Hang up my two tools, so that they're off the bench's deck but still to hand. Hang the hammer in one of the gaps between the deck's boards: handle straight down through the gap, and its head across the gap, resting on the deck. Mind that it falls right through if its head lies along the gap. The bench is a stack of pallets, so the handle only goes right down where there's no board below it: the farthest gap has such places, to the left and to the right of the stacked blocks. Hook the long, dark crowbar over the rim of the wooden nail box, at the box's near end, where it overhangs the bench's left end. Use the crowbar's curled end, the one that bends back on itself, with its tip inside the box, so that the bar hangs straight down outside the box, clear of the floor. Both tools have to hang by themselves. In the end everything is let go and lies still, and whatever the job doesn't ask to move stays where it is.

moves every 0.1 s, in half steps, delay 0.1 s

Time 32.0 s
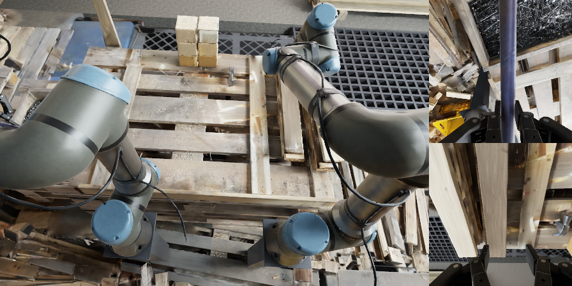C561 R584688448503593537400502504058 L352673354531595494534494594022

L409512413493446466490
L409514413495446464490
L418522415496450463490
L424532418498452462490
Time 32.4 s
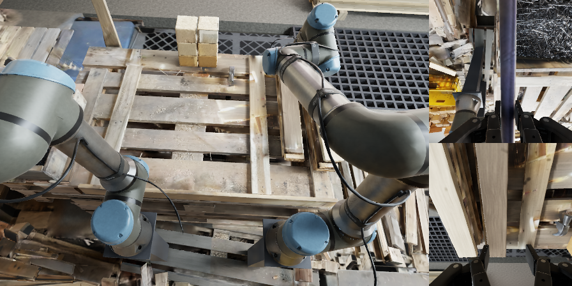C561 R584688448503593537400502504058 L333674336553585507496495600022

L439546423501456459490
L445556426503460455490
L461572433506464452490
L467582436507466451490
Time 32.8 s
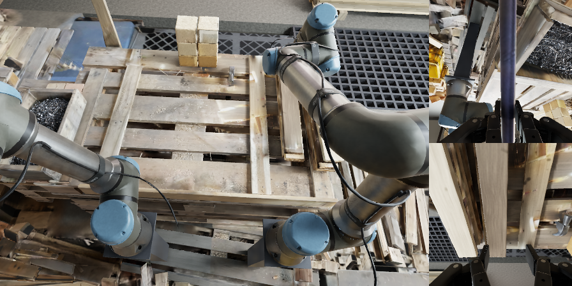C561 R584688448503593537400502504058 L322682322569569524468499595022

L485600447511470450490
L493612453514474450490
L503624468516482448490
L507630472517486450490
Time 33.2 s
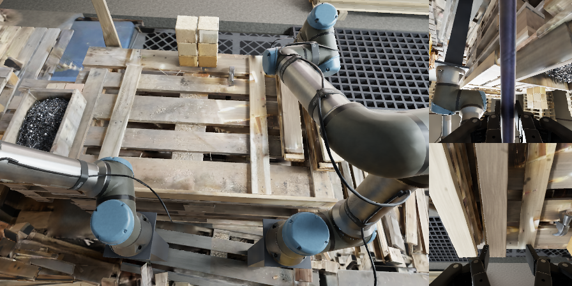C561 R584688448503593537400502504058 L318700312580544541452505588022

L509634489515494454490
L510636499512500460490
L512630516510510467490
L513624523509514471490
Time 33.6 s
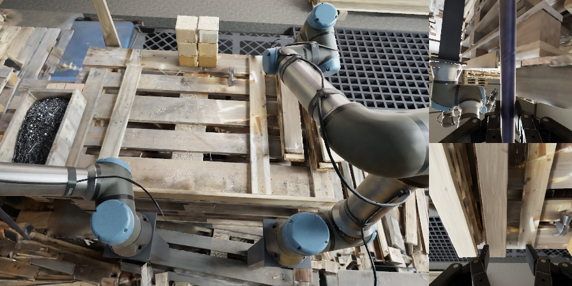C561 R584688448503593537400502504058 L319725310587518546451511587022

L513608529508516479490
L511594530505516482490
L507570529503516489490
L506556527503514492490
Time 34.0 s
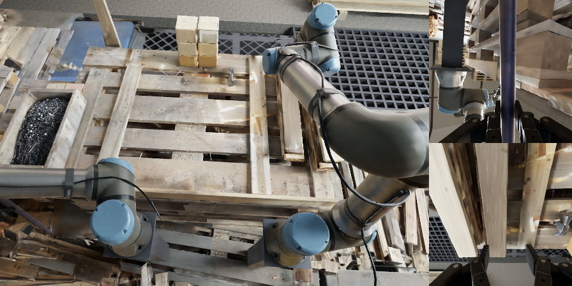C561 R584688448503593537400502504058 L321744315592505538461513591022

L505534520502510496490
L505522514502508496490
L504508507
L503504503
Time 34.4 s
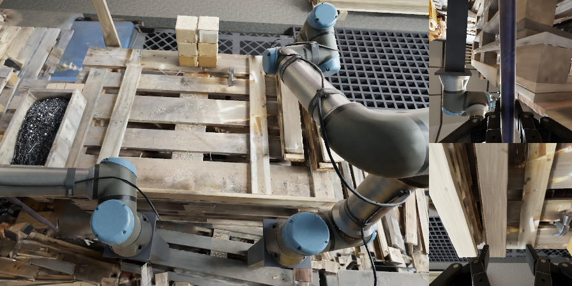C561 R584688448503593537400502504058 L321750318595504532467512594022

L504498502
L504498502
L506498500
L506500500
L504500502
hold
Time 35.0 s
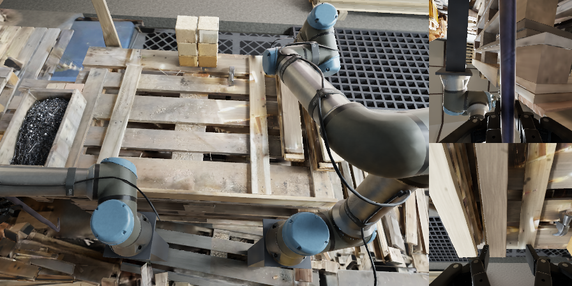C561 R584688448503593537400502504058 L321750318595503532468513594022

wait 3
L501504507
L501508516500502500490
L502516536500506500490
L501524550500510500490
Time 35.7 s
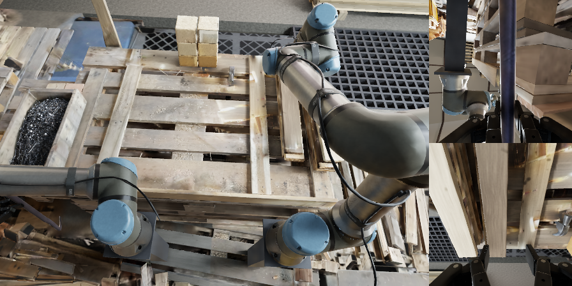C561 R584688448503593537400502504058 L321751320595502531469513594022

L501532552500510500490
L502536547500508500490
L501538528
L499542517
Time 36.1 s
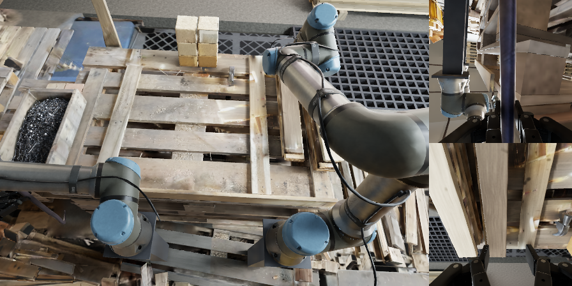C561 R584688448503593537400502504058 L322757329597501526474513596022

L497538503
L497534503
L499520501
L499514501
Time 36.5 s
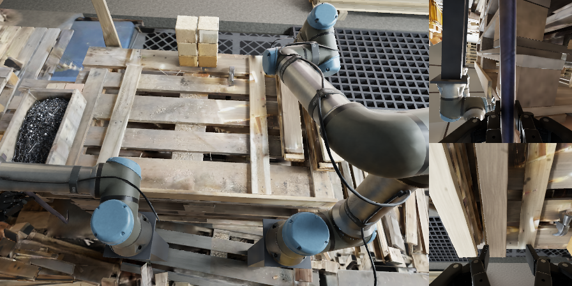C561 R584688448503593537400502504058 L322763330597501525475513596022

L499506499
L499504499
hold
hold
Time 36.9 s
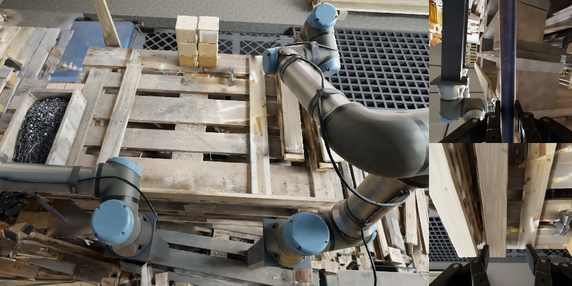C561 R584688448503593537400502504058 L322764330597502525475513596022

L497500500500500503514
L497500500500500503512
L499500499499500501512
L499500499500500500507
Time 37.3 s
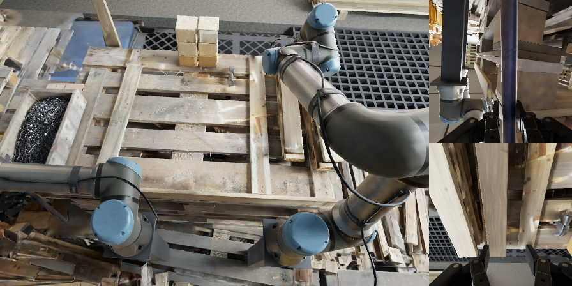C561 R584688448503593537400502504058 L322764330597502525474513596031

hold
hold
hold
hold
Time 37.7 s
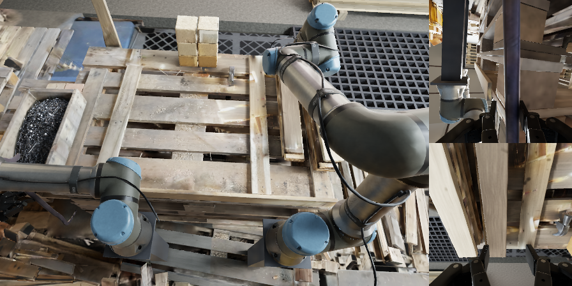C561 R584688448503593537400502504058 L322764330597502525475513596035

L496502498
L490502498
L476500494
L466498492
L454496482
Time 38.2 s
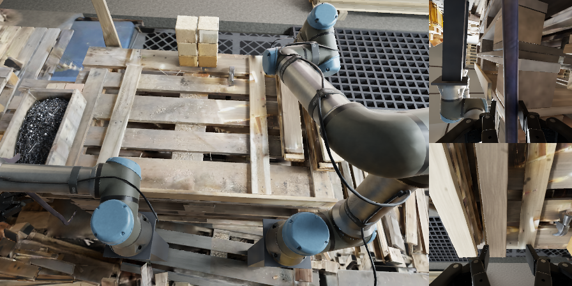C561 R584688448503593537400502504058 L320764330597502526474513596035

L449494476
L444490459500500500505
L445486450500500500505
L453478432500494500523
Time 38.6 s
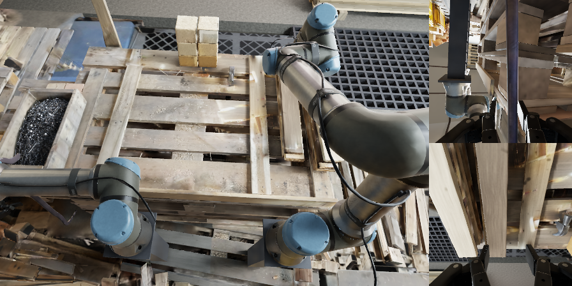C561 R584688448503593537400502504058 L311763326597502525474513596035

L460472425500490500518
L473470428500484500539
L480470435500482500528
L490478456500484500530
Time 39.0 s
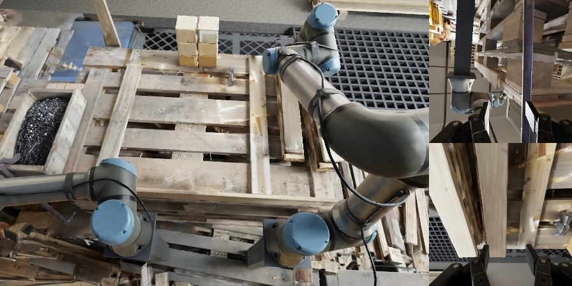C561 R584688448503593537400502504058 L303759312595503532468513594063

L493480468500488500520
L498488489500494500508
L499494496
hold
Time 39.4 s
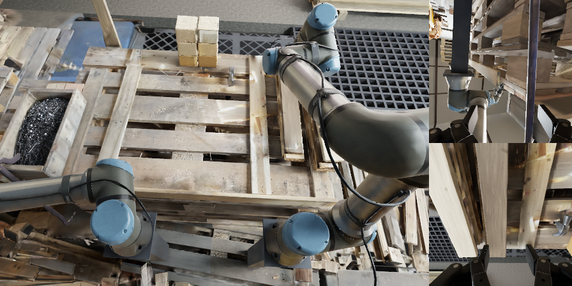C561 R584688448503593537400502504058 L302756306592502538462513591087

hold
hold
hold
hold
